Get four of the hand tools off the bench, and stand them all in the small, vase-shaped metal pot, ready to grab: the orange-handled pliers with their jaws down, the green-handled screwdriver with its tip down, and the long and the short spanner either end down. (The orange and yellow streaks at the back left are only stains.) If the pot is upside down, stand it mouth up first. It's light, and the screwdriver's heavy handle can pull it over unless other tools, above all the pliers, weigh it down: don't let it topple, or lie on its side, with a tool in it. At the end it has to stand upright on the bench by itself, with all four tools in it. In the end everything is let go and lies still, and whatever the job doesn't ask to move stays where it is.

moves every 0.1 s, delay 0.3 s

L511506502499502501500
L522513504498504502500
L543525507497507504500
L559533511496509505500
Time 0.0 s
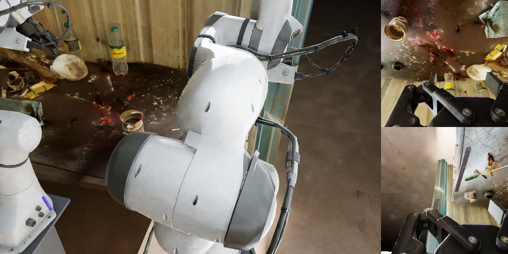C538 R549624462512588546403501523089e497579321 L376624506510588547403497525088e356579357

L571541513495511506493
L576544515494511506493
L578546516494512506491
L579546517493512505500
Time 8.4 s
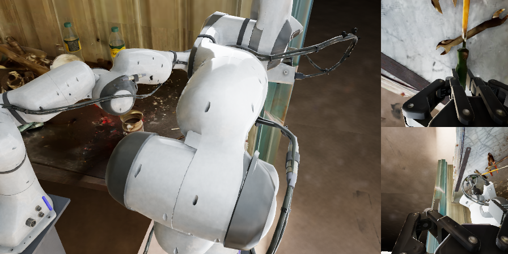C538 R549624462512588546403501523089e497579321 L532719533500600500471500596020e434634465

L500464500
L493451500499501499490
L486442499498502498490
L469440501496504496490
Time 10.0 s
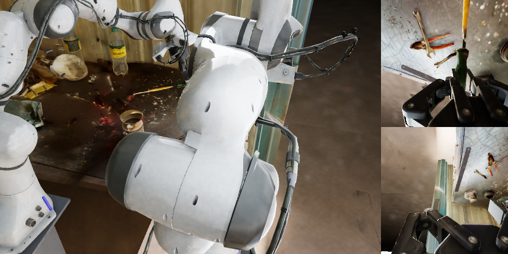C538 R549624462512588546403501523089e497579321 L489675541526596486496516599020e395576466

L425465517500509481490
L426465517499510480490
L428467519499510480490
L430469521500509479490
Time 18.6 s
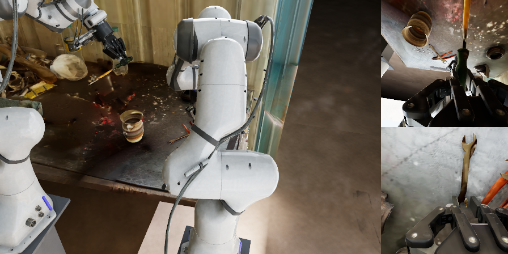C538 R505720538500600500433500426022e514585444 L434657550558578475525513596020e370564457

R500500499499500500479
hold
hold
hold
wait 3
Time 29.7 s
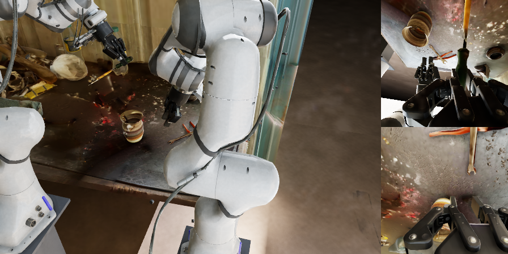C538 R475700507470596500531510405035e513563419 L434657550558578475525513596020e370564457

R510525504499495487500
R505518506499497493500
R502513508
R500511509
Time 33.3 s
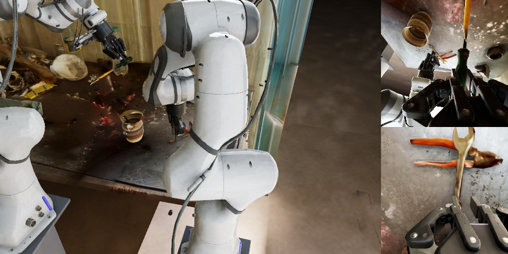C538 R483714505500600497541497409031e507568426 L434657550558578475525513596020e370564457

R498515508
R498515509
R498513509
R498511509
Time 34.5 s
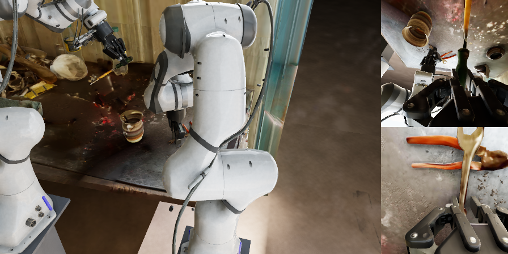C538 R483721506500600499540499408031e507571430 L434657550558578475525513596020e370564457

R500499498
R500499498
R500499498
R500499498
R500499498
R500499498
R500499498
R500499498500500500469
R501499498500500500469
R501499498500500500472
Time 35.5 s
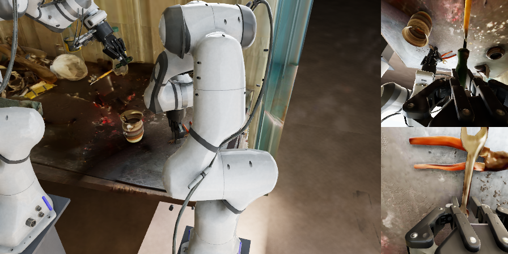C538 R483721507500600499540499408031e507571431 L434657550558578475525513596020e370564457

R501499497500500500482
R501499497500500500486
R501499497500500500486
R501499497500500500486
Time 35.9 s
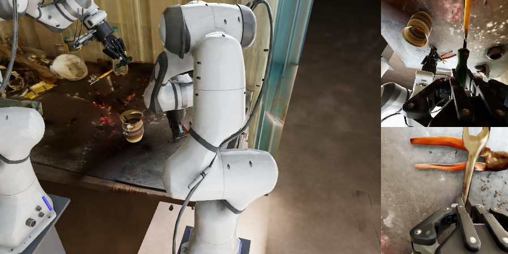C538 R483720507500600499540499408014e507571431 L434657550558578475525513596020e370564457

R501499497
R501499498
hold
hold
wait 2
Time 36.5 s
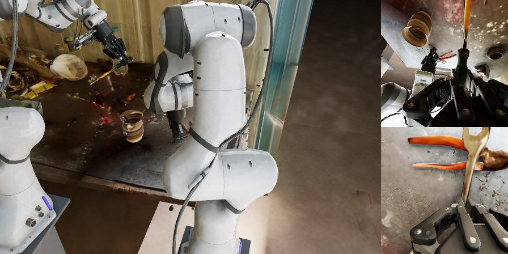C538 R483720506500600499540499408014e507571430 L434657550558578475525513596020e370564457

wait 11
R499498501
R499496501
R499492500
R499489500
R499478499
R499469497
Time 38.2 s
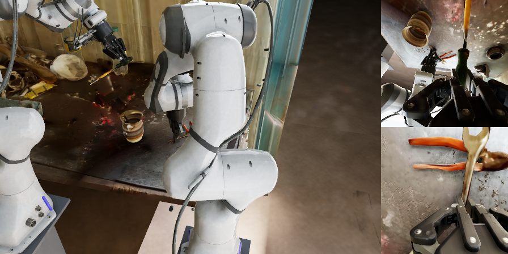C538 R483719507500600500540500408014e507570429 L434657550558578475525513596020e370564457

R496454495497501505490
R492443494497503510490
R484435493496505519490
R478431493495506526490
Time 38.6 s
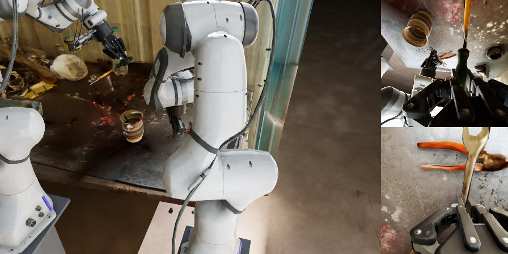C538 R483713509499600501539501408014e508567425 L434657550558578475525513596020e370564457

R468432493494506532490
R461434494494506535490
R451438498493506537490
R444441502493506538490
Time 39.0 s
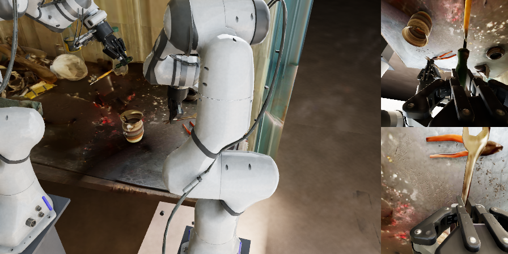C538 R478693509477597499530506405014e511561416 L434657550558578475525513596020e370564457

R438445506492506539490
R434448508492505539490
R430453510492505539490
R427457512491504540490
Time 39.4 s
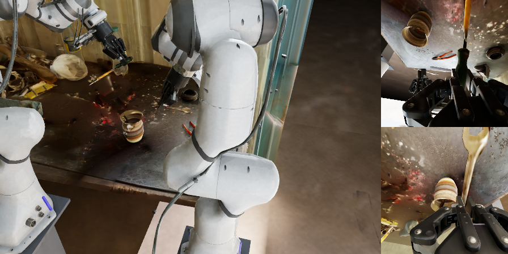C538 R464676507445583496517506402014e512558410 L434657550558578475525513596020e370564457

R425466514491504540490
R425472516491503540490
R436481517492502535490
R446486517494502530490
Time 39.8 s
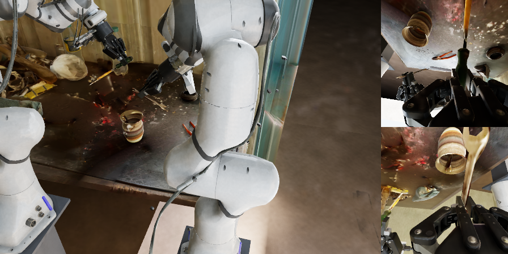C538 R445664507419558494508500400014e513560412 L434657550558578475525513596020e370564457

R465490517497501522490
R479490515499500515490
R488489513501500511490
R492487512502500509490
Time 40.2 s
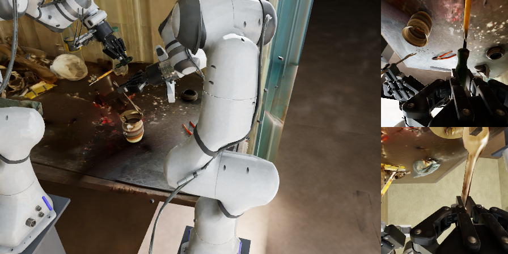C538 R429662508407535492505492400014e515564420 L434657550558578475525513596020e370564457

R492487510503500508490
R492489509503500507490
R494493507502500506490
R496497505501499504490
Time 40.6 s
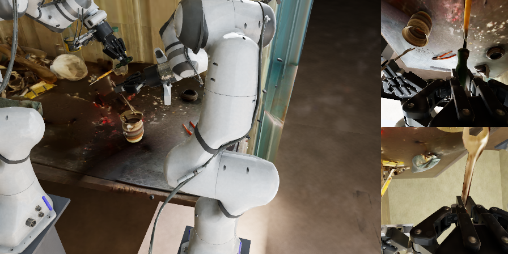C538 R427660510405531492506492400014e515566424 L434657550558578475525513596020e370564457

R498500502
hold
hold
hold
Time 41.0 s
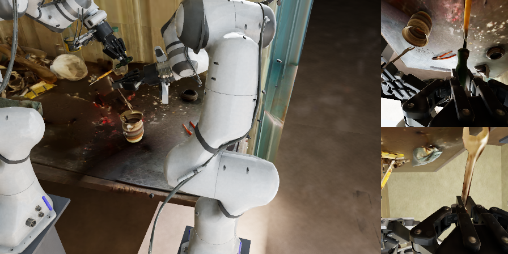C538 R426659511404527492506494400014e516567425 L434657550558578475525513596020e370564457

hold
hold
hold
hold
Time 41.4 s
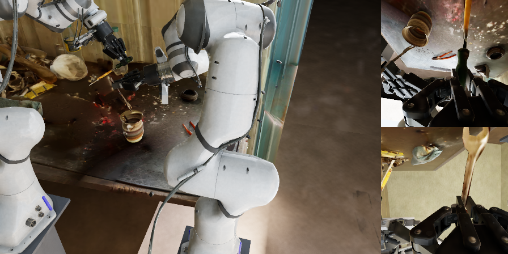C538 R426659512404526492507494400014e516568426 L434657550558578475525513596020e370564457

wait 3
R501505498
R502510498502500499490
R503522498502499498490
R504533498503499498490
R505544499
R506551499
R506553500
R505552500
R504548501
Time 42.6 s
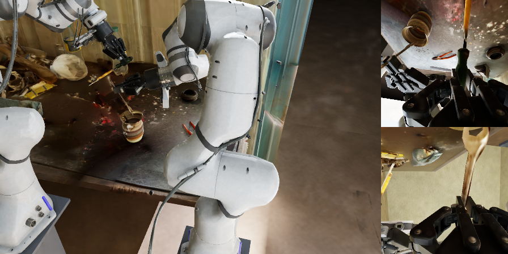C538 R427666511404526492507496400014e517570429 L434657550558578475525513596020e370564457

R502543502
R500538503
R499535504
R498530504501499497490
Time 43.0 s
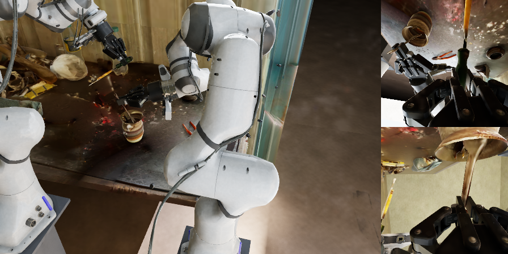C538 R429679510404525493507496400014e519575435 L434657550558578475525513596020e370564457

R498527504501498497490
R498522503501498497514
R498518503501498497512
R498515503501499497512
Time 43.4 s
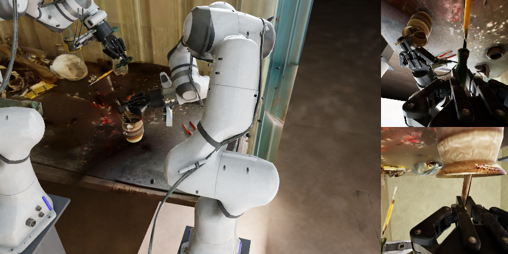C538 R429684510403525493506496400014e520578438 L434657550558578475525513596020e370564457

R498513502501499497505
R498513501501499497500
R498514500501499497500
R498513500501499497500
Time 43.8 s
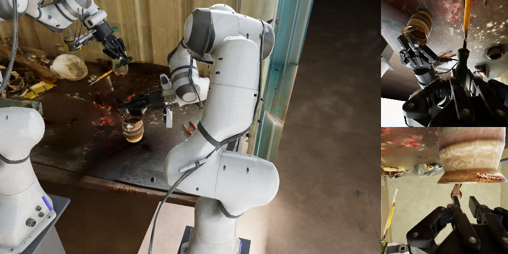C538 R429685511403525493507496400026e520580439 L434657550558578475525513596020e370564457

R499510500
R500506501
R501502501
hold
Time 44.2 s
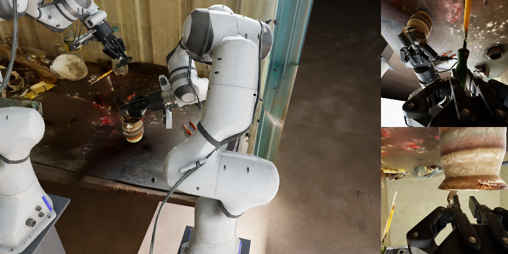C538 R428688510404527492507496400026e519580440 L434657550558578475525513596020e370564457

hold
hold
hold
hold
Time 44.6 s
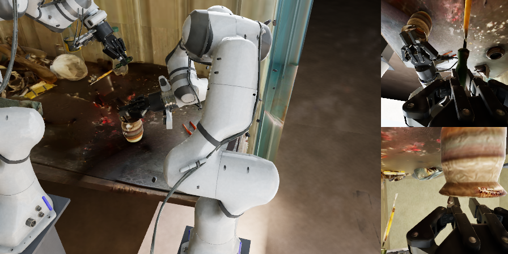C538 R429689511404528492507497400026e519581441 L434657550558578475525513596020e370564457

R506496499
R511493500
R523486501
R532480501499500500500
R542476501494501495500
R548475500489503491500
R551481499482507483509
R552486497478510476509
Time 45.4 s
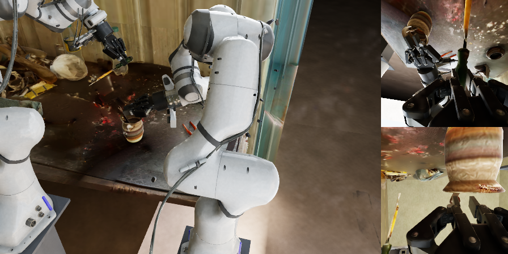C538 R437688513405531492507496400026e520578438 L434657550558578475525513596020e370564457

R552495496475514471512
R551502496474517468500
R549508497475521467510
R548513497476523467506
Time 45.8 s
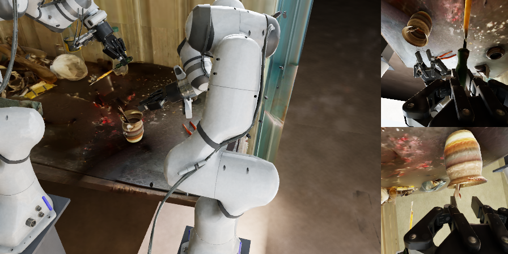C538 R453686517414551492495477403037e520573433 L434657550558578475525513596020e370564457

R547517498478525467510
R547520498480527468505
R547523499483529468510
R546525499485531469505
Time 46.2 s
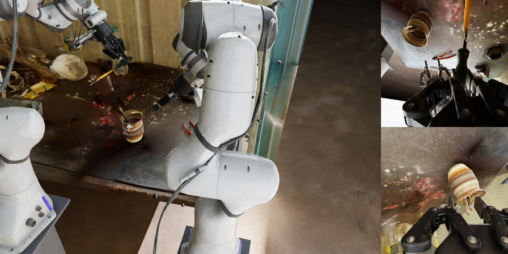C538 R467690519432573494469464412046e516569428 L434657550558578475525513596020e370564457

R545526499487532469510
R544527499490533469505
R543529500493533470510
R541531500495533471506
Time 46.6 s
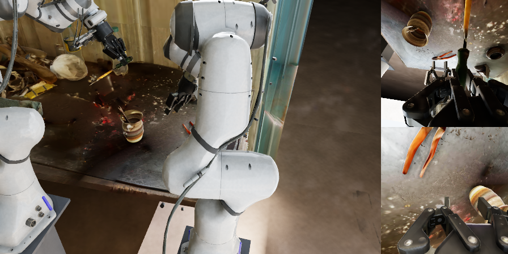C538 R481698521459591496435468430056e512569428 L434657550558578475525513596020e370564457

R534529500497529476507
R528526499498525480500
R518518498499518488500
R512511498500512493500
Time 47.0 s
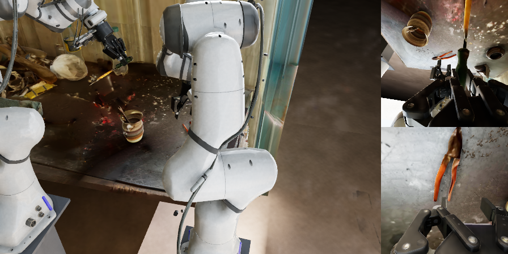C538 R494707523491600499410492457068e505570429 L434657550558578475525513596020e370564457

R507505498500508497500
R506503498500506498500
R505502497499505499500
R504502497499504499500
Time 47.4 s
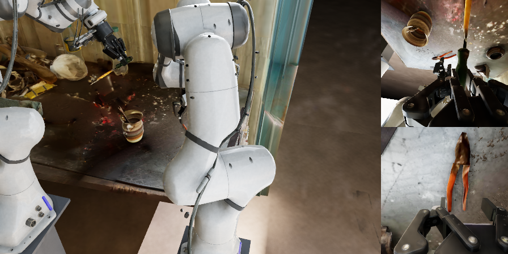C538 R496710523499600500406499465069e502572430 L434657550558578475525513596020e370564457

R503502497
R502502497
R501502497
R500501497
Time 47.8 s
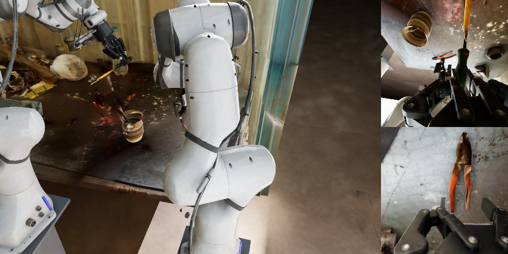C538 R497710523500600500405500468069e502572430 L434657550558578475525513596020e370564457

R500500498
R500500498
R500499498
R500499498
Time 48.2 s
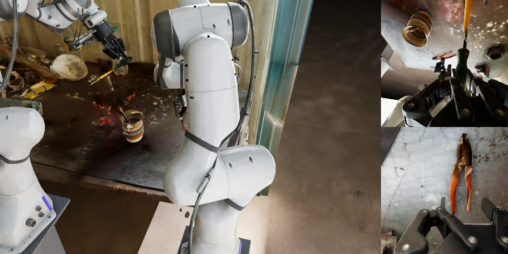C538 R498711522500600500405500469069e502572431 L434657550558578475525513596020e370564457

R500499498
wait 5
R499507500
R499513500
R498518501500499501500
R498521503
R497520505
R497518508
R497516509503499501500
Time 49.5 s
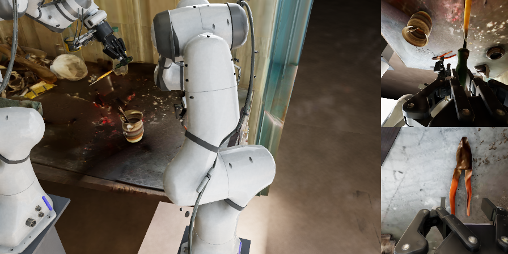C538 R498714520501600498405500469069e502573432 L434657550558578475525513596020e370564457

R498515510503499501500
R498513510503499502500
R498512510502499502500
R497512510502499502500
